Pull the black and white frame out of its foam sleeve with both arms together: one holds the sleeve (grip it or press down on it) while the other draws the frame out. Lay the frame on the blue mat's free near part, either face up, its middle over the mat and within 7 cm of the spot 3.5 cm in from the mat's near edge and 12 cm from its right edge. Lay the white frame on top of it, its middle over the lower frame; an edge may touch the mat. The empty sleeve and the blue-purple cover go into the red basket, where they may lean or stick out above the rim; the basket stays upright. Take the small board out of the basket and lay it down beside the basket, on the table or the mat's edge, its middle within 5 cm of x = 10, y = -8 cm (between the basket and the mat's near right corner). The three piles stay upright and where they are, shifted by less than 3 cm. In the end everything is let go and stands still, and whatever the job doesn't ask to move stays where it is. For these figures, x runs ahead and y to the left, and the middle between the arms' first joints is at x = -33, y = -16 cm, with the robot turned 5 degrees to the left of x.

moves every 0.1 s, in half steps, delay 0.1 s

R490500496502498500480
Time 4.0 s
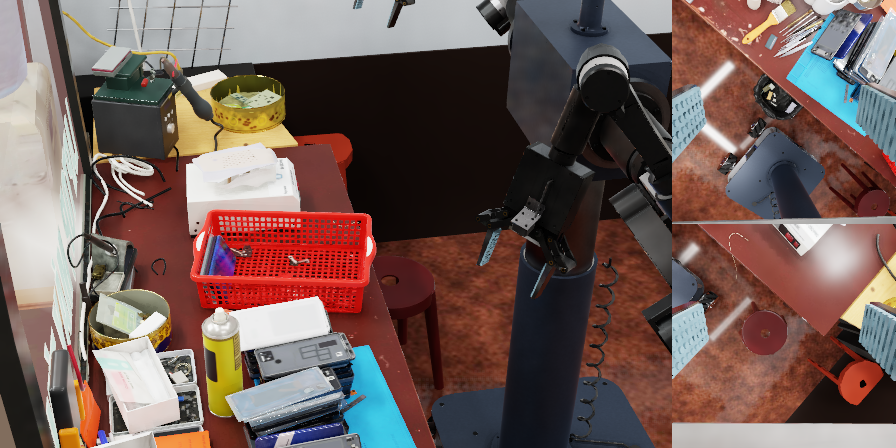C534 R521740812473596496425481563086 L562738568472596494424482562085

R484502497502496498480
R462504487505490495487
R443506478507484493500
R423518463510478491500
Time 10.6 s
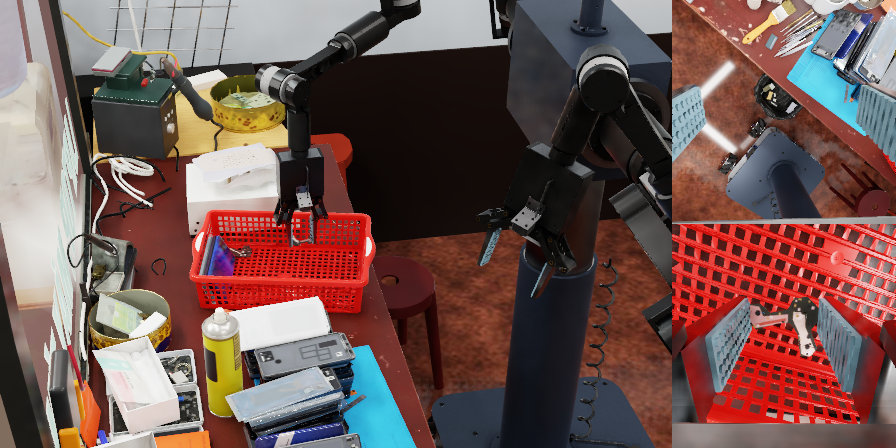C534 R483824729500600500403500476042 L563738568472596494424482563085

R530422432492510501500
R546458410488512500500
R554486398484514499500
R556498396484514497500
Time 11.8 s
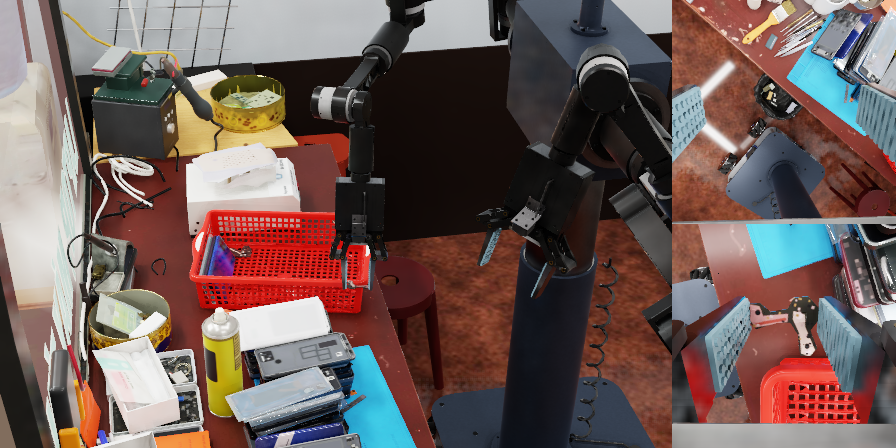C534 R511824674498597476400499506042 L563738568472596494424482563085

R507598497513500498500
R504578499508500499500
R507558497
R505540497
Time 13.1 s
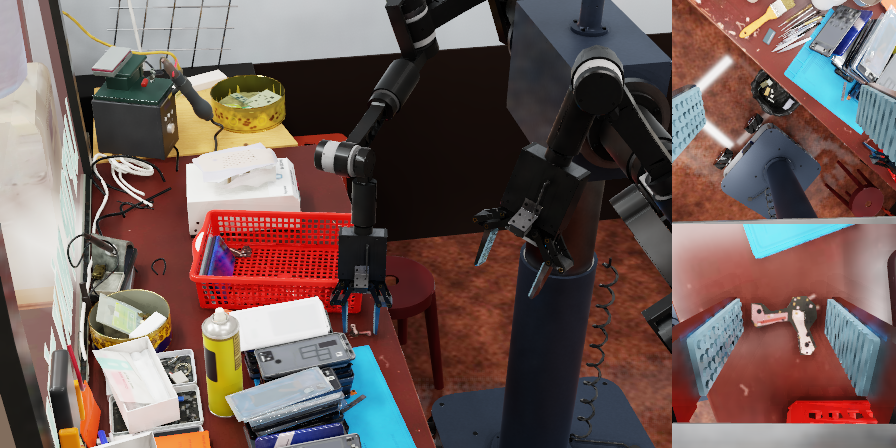C534 R513844673498598482400500506052 L561740572474597499421479558085

R498460502496502501500 L473528573533484487500
R498440500494504501500 L473534587540478482500
R494416501489504502500 L472534607547470475500
R494398499487504504500 L471532621552464470500
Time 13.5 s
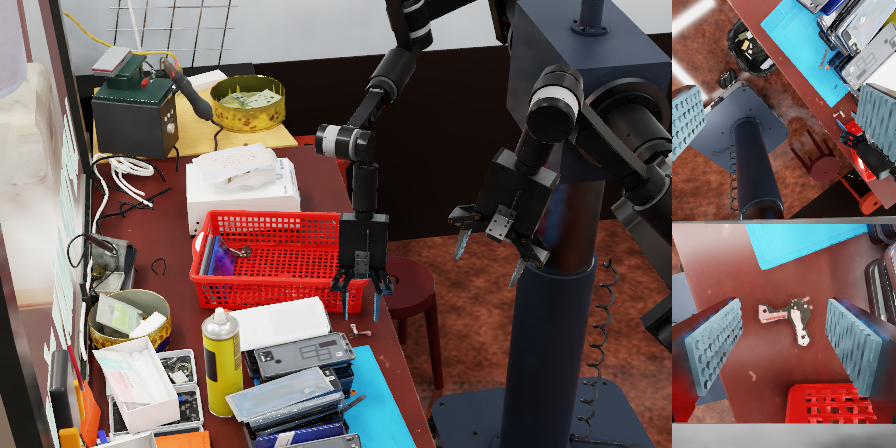C534 R513834672498597478400500508052 L556746587482596520412476540085

R471398493477508504500 L473526621551462464500
R448404483467510503500 L474518617549462460500
R424420481463512504500 L473510609548460457500
R401436485459516505500 L475504601546460453500
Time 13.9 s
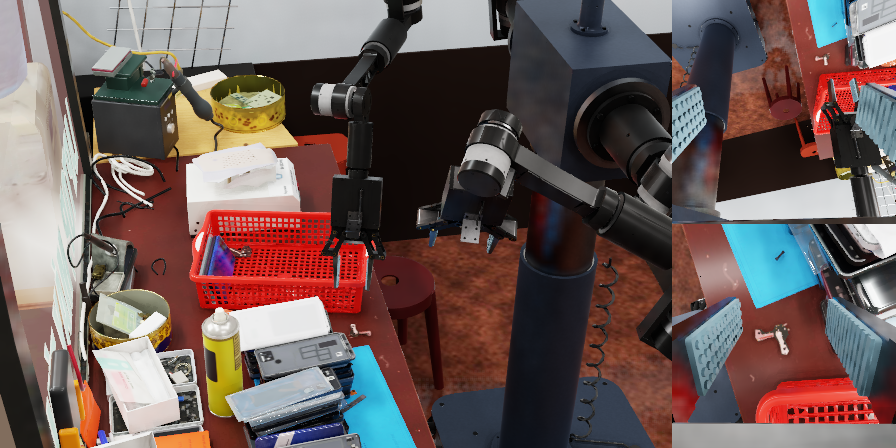C534 R504811668493589456401500515052 L549750615498583556400498500085

R401442495462516508500 L473500587540464454500
R410446505468516507500 L473498573534466457500
R426452508475514506500 L476498557527472462500
R439462512481510507500 L479498541521480469500
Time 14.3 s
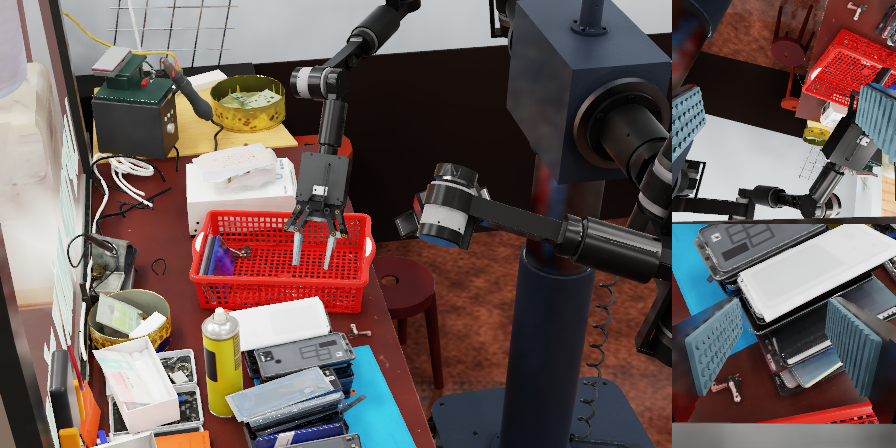C534 R487801668484577438403500525052 L544750630505567574407529479085

R462474508487506504500 L485498526514486480500
R474486508492506501500 L491500515508492489500
R489494504 L495500507505496495500
hold
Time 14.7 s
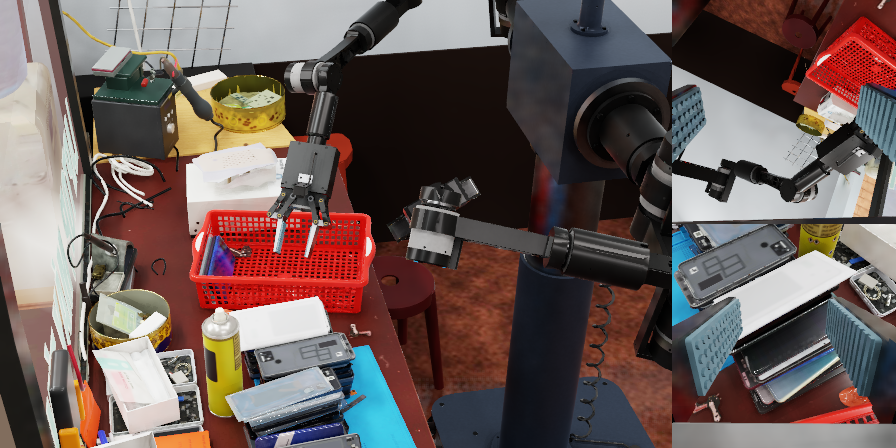C534 R479796670479570432404500530052 L541749635506559581414544474085

hold
hold
hold
R500504498501502496470
R502506498497504491470
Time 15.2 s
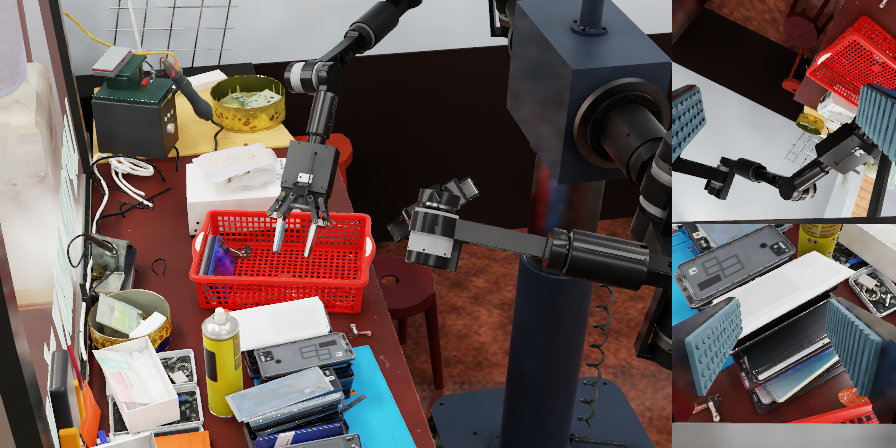C534 R480796669479570432405501530044 L541749635506559581414544474085

R507514497493510481479
R509520497493516470500
R511526496489524460506
R514530492484528451500
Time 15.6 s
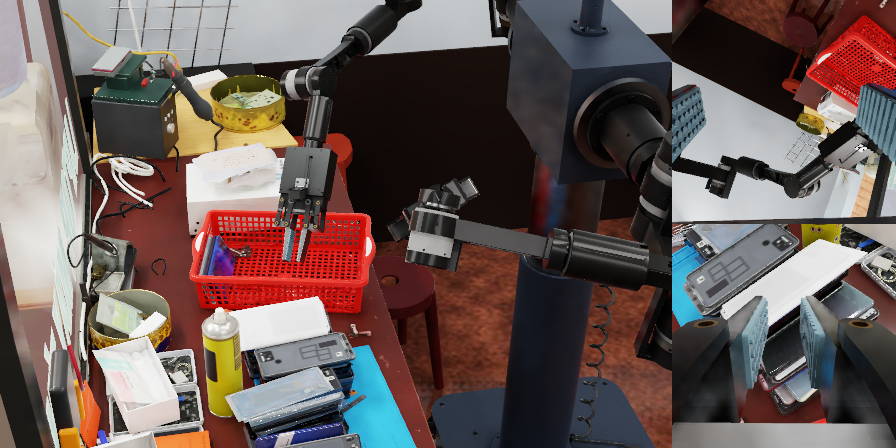C534 R481800669486570430411523540021 L541749635506559581414544474085

R511530494483530442500
R510528491484534440500
R506522489482534440500
R499520492482534440500
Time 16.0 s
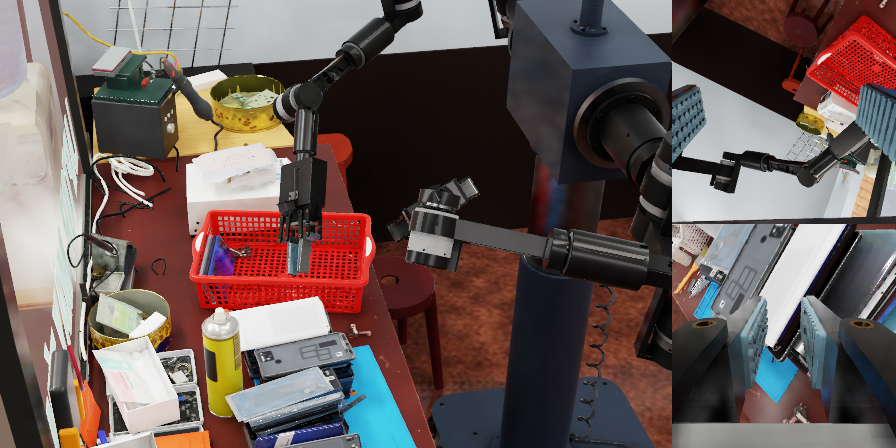C534 R483805667497564423442562553021 L541749635506559581414544474085

R493518495483534442500
R486516498485532447500
R490520488487524459500
R493528483491516472500
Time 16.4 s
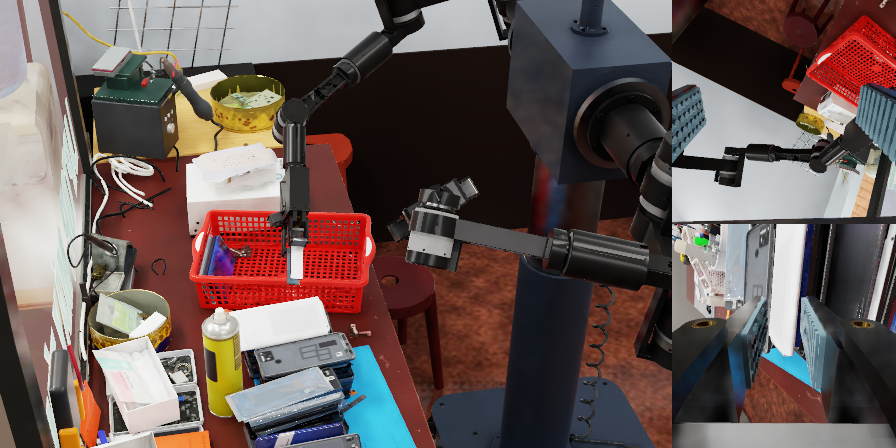C534 R480809666501554416483583554021 L541749635506559581414544474085

R497526481496508487500
R501520482
R502510488
hold
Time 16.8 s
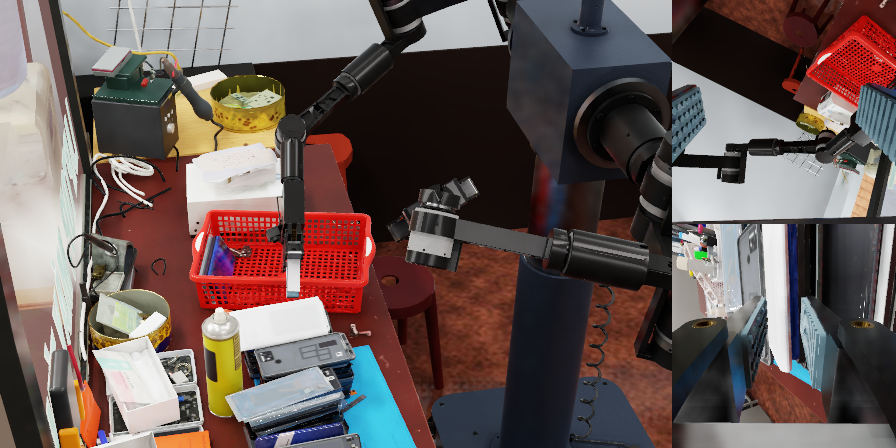C534 R480813663502553415490584553021 L541749635506559581414544474085

hold
hold
R498502498
R497506493
R497508483
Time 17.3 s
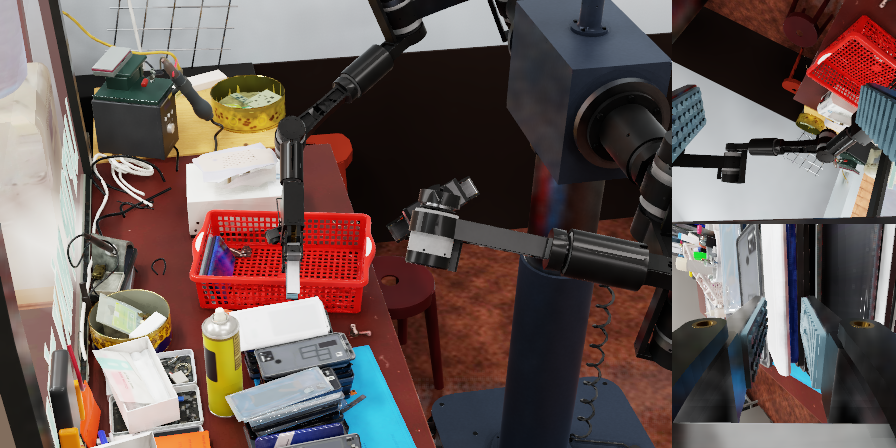C534 R480814662502553415490584553021 L541749635506559581414544474085

R498510477
R501508480
R502506486
R501502494
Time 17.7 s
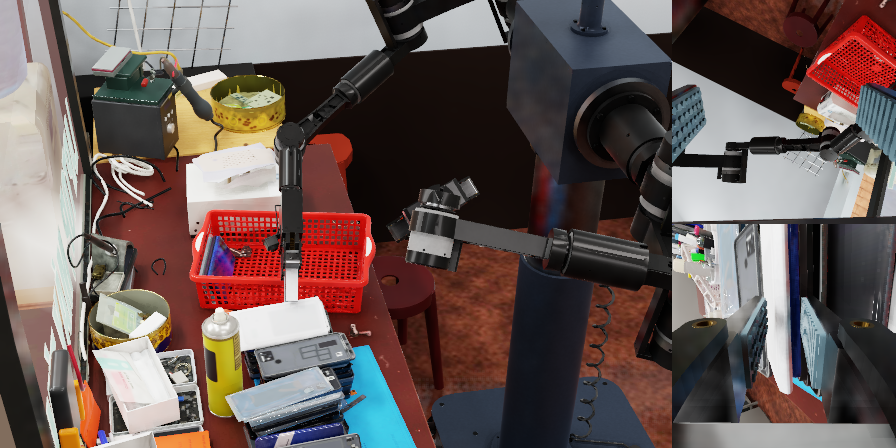C534 R479816658502553415490584553021 L541749635506559581414544474085

hold
hold
hold
R500498498498500500478
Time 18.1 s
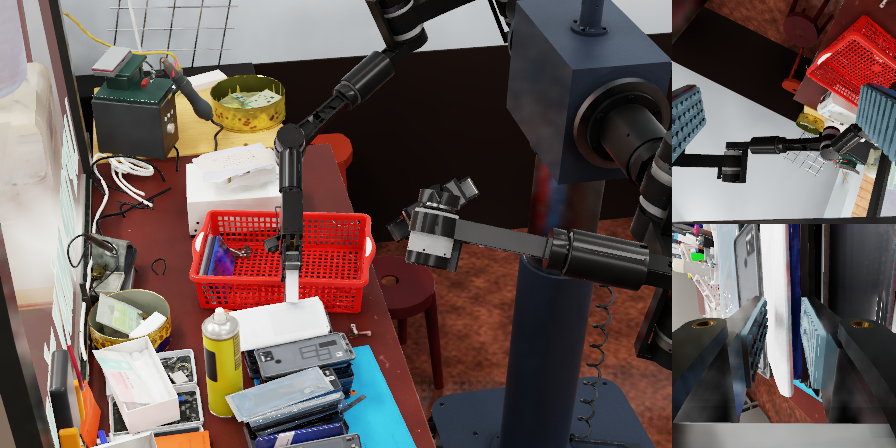C534 R480816658502553415490584553021 L541749635506559581414544474085

R500496498498500500478
R500492498500500498488
R500486498500500498494
R501470496500500500494
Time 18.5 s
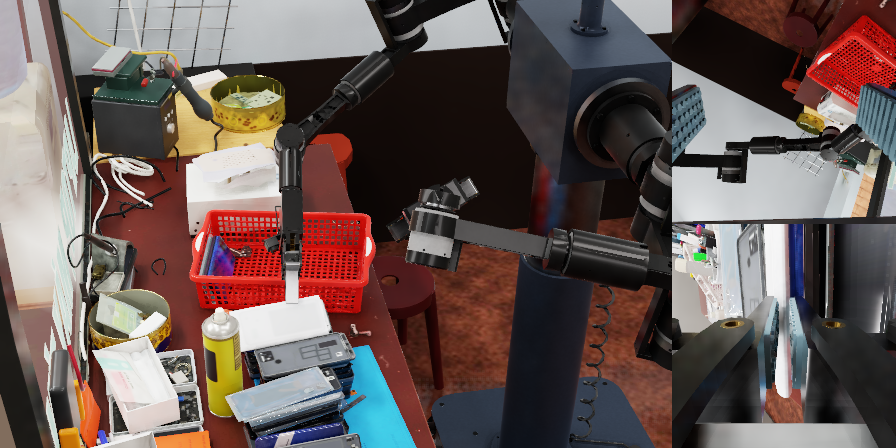C534 R480814658502552415491585552006 L541749635506559581414544474085

R500458498500500502494
R498464500
R498474500
R498486500
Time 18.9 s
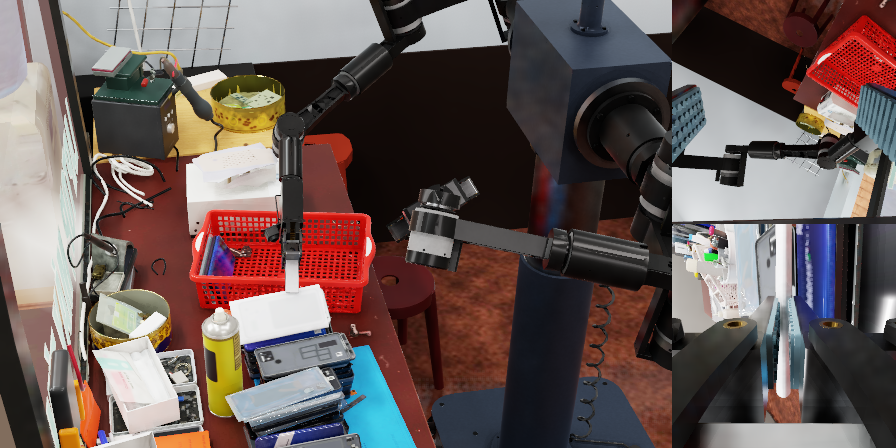C534 R480808657502552415490585552005 L541749635506559581414544474085

R498496500
hold
hold
R501494504502504500495 L497500506503498496500
R501488508504508503495 L494498509503496492500
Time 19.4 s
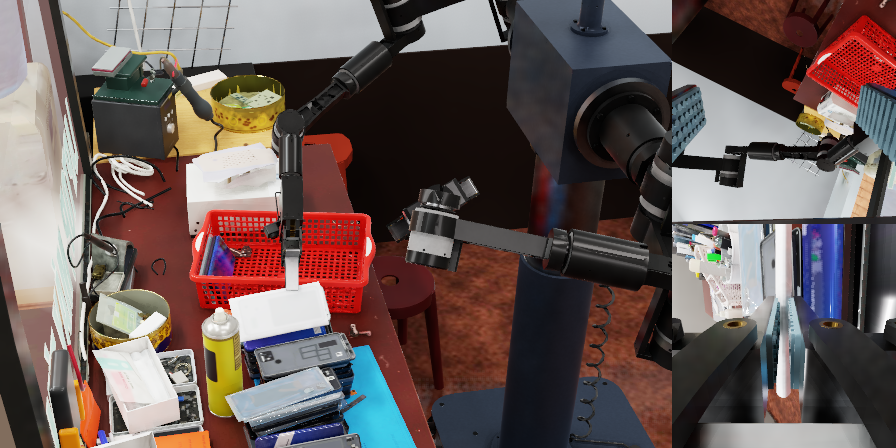C534 R480807657501553415491584553005 L541749636506558581415545474085

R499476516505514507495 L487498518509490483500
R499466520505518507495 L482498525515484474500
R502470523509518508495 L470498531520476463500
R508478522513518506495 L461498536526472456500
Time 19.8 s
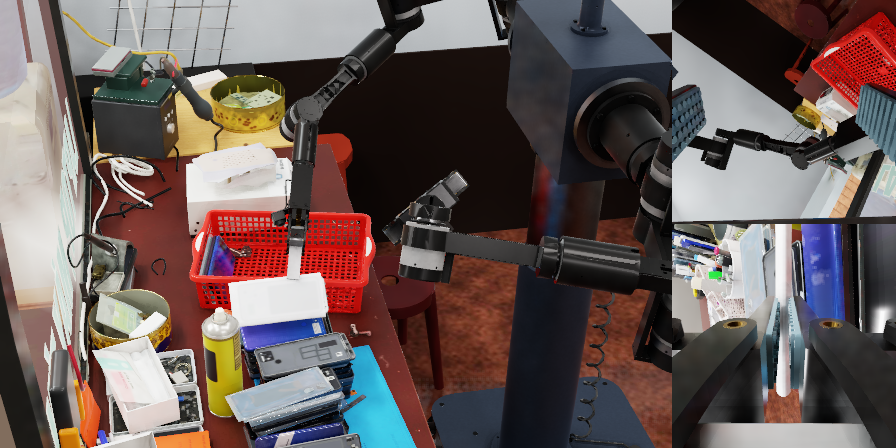C534 R481801661489557419496582558005 L537749641506548587429564470085

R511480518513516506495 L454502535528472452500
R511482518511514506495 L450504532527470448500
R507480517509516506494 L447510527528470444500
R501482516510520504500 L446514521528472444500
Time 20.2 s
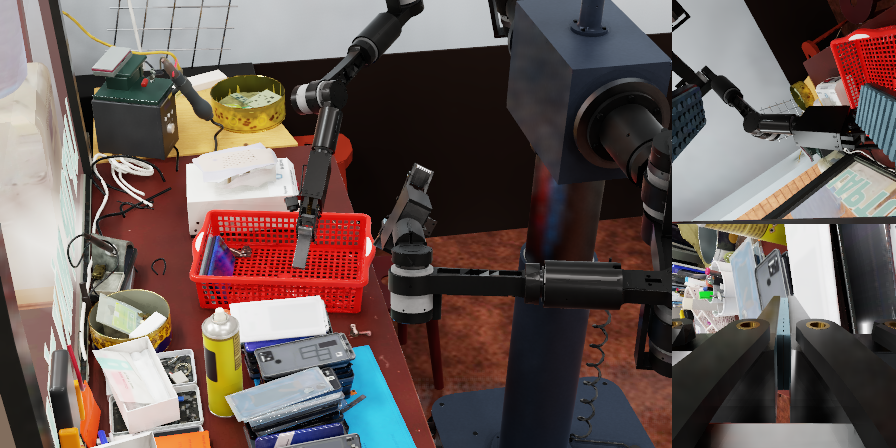C534 R483797664477563426503577564000 L526749647500528596467591474085

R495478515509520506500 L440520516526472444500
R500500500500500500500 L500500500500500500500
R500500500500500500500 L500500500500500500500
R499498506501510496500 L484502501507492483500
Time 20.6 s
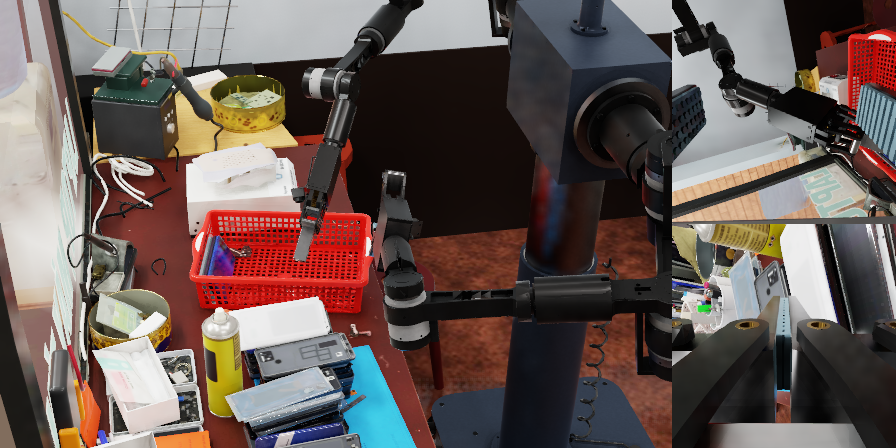C534 R483796667472565430509575566000 L520750649495520598487597480085

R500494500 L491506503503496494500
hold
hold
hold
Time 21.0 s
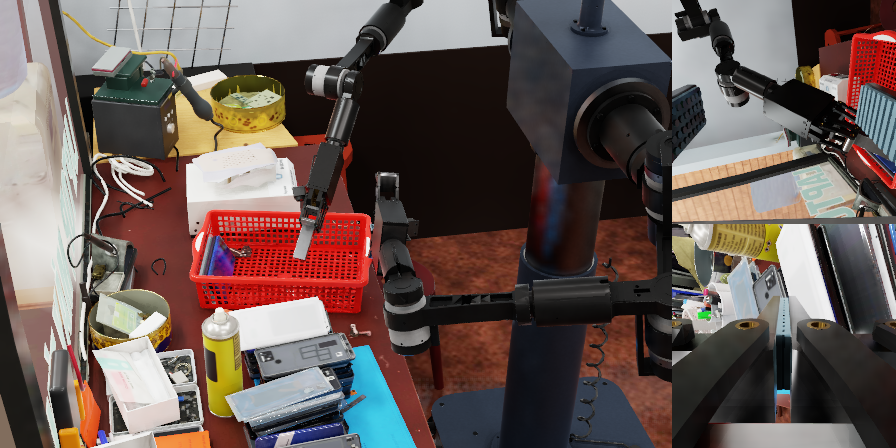C534 R483795666471565430508575566000 L519751649494519598490598481085

hold
R502510502502496498523
R501520504503494496523
R503534505503490492521
R505544505504484490505
R506544503500482488500
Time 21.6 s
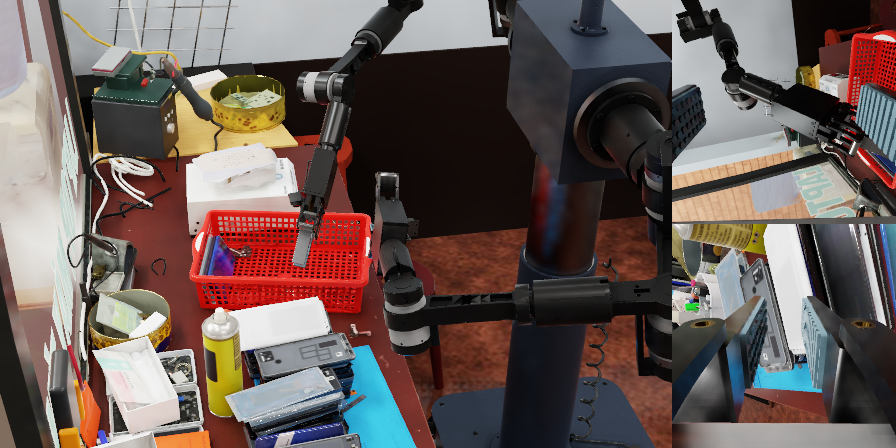C534 R483801667479568430504572569022 L519751649494519598490598481085

R508544501498480487500
R505534497491480490500
R501526494487480492500
R493516495483482495500
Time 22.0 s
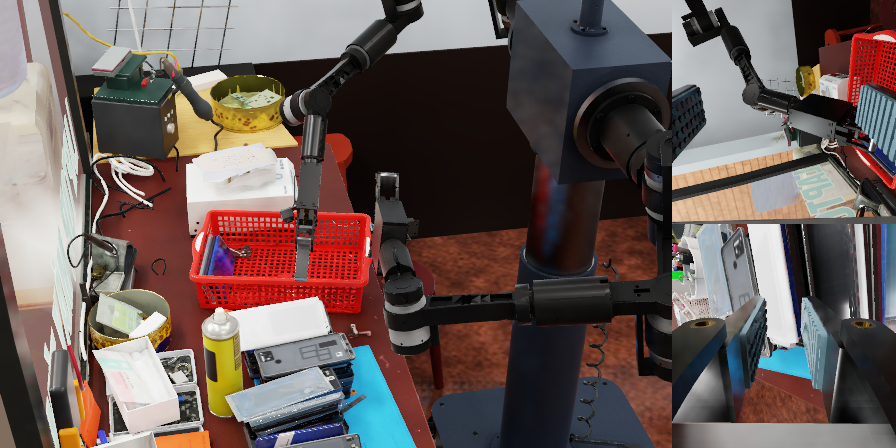C534 R484809667495565425497575566022 L519751649494519598490598481085

R485506491478484498500
R478510486480490501500
R475516480482494501500
R490518478490496500500
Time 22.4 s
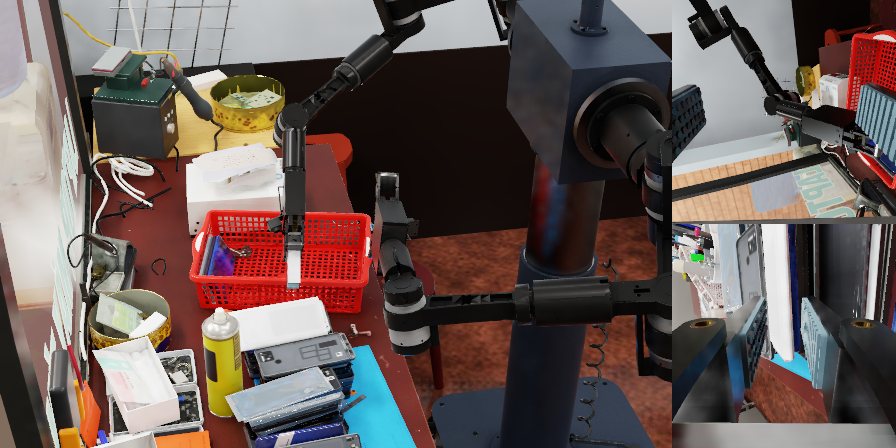C534 R479811665501554416489584553022 L519751649494519598490598481085

R501518482
R504510490
R501504496
hold
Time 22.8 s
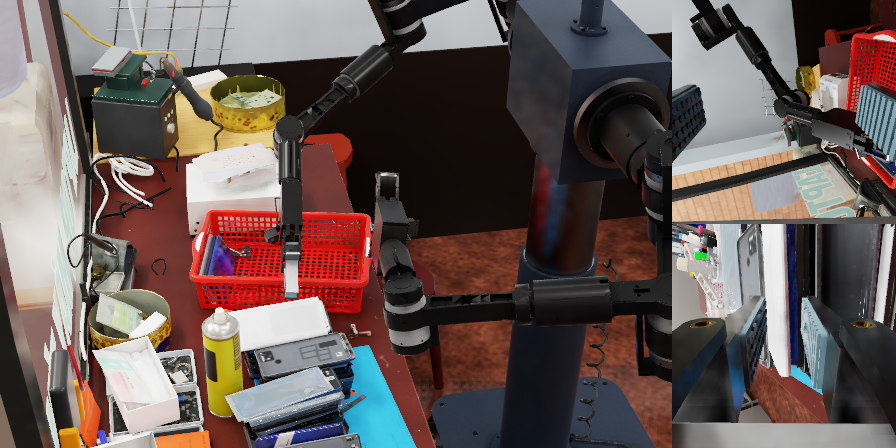C534 R479814663502553415490585552022 L519751649494519598490598481085

hold
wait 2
R501502496
R501502492
R501506484
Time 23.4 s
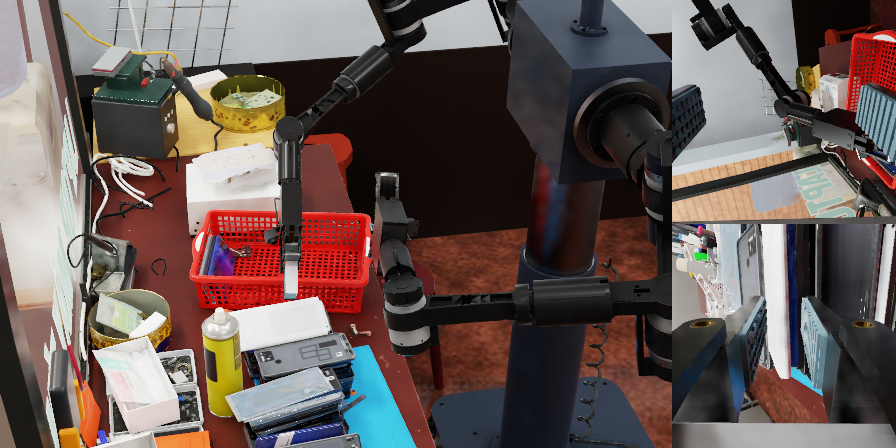C534 R479814662502553415490585552022 L519751649494519598490598481085

R502508478
R503506480
R502504486
R501502494
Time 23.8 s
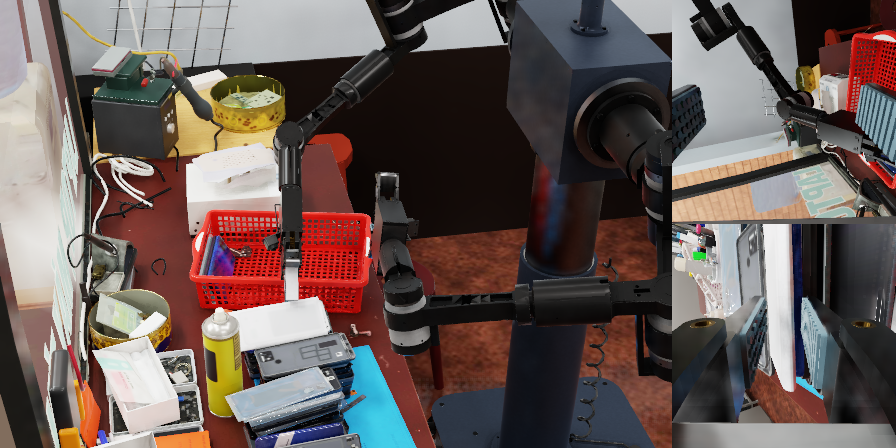C534 R480815658502553415490585552022 L519751649494519598490598481085

hold
hold
hold
R500498498500500500478
R500496498500500500478
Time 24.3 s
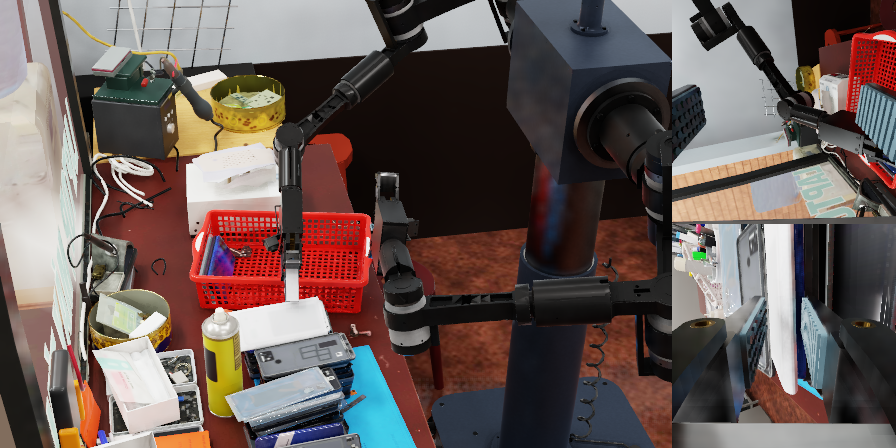C534 R480815658502553415490585552012 L519751649494519598490598481085

R500492498500500500488
R500486498500500500494
R500472498500500500494
R500460498500500500494
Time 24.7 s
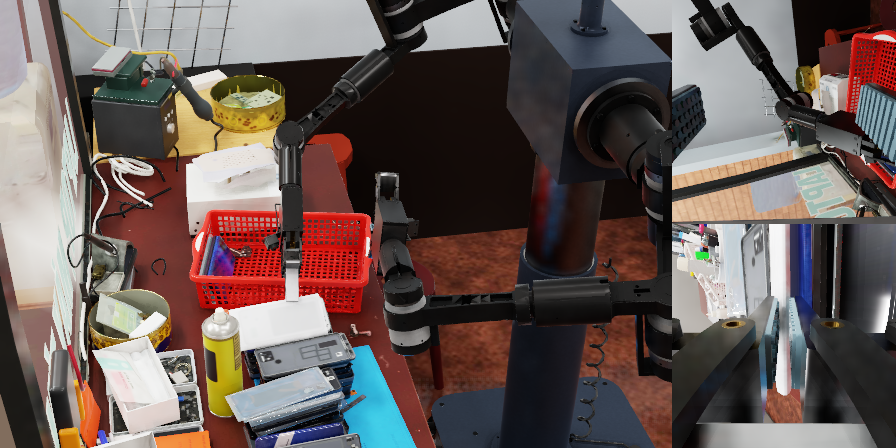C534 R480812657502553415490585552005 L519751649494519598490598481085

R498464500
R498472500
R500486500
R500496500
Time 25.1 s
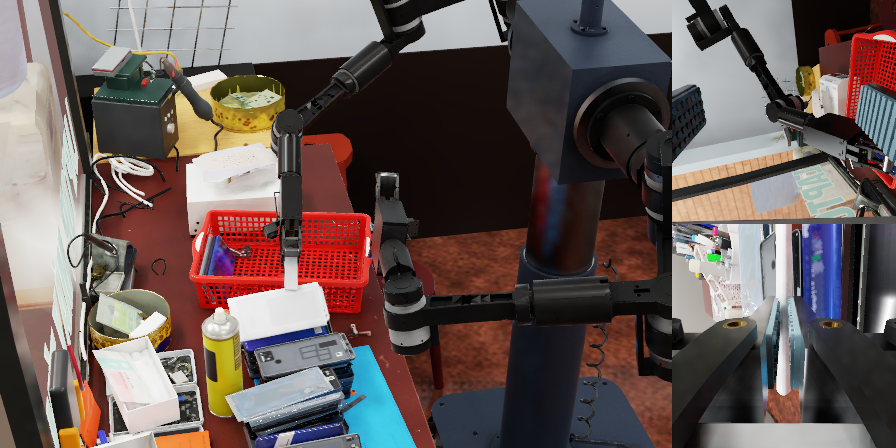C534 R480806657502553415490585552005 L519751649494519598490598481085

hold
hold
R499494504502504500495 L498500500501500496500
R501486508504508503495 L494502501503498492500
R499474516507516507495 L487506502506494489500
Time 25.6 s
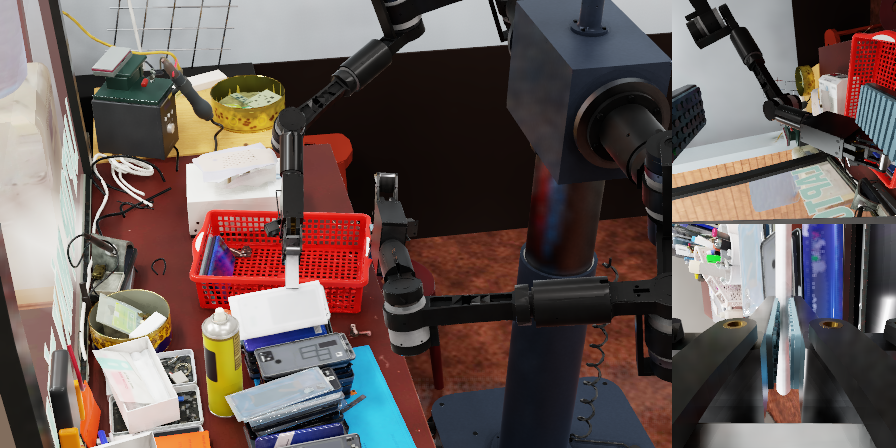C534 R480805658500554416491584554005 L519751649494518598492598482085

R500464522509522510495 L486508502507492483500
R506468525510520510495 L477512502510490477500
R510478524513518506495 L471514503513488472500
R511480520511518504495 L465520502516486466500
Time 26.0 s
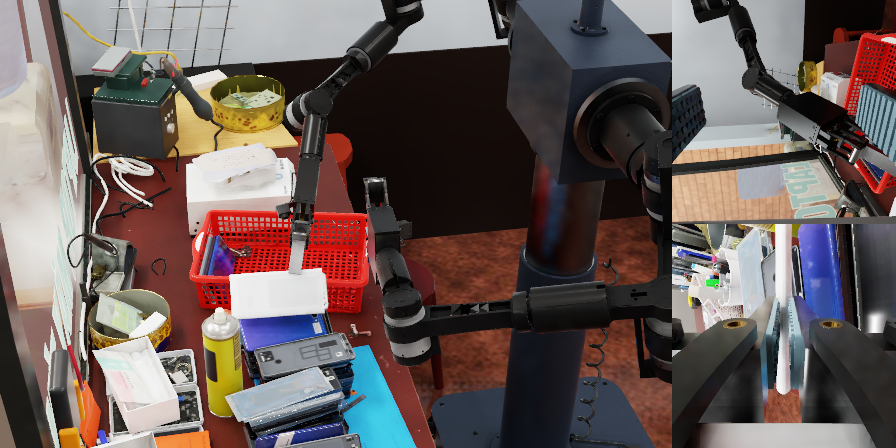C534 R482800662486559420497580560005 L515753650490513599506599487085

R509480518511518504495 L460528499519484461500
R503478519511520504495 L458536499520482457500
R495478519509522506495 L458538497520482457500
R489474518507524507495 L459542493520482455500
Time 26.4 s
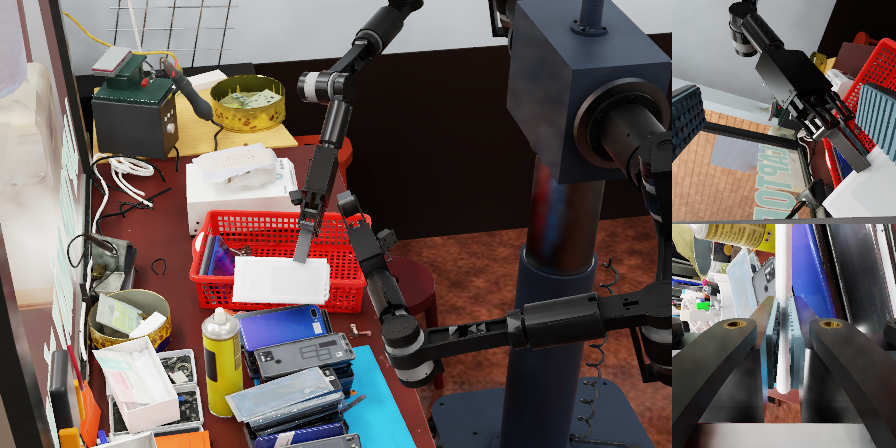C534 R483795666472565429508575566005 L505760649478503598540592506085

R481470519505526509495 L459548493520482455500
R490476521510530504495 L461552491520482455500
R502486523517534497495 L461556489522482455500
R504482525519540495495 L463560492521484457500
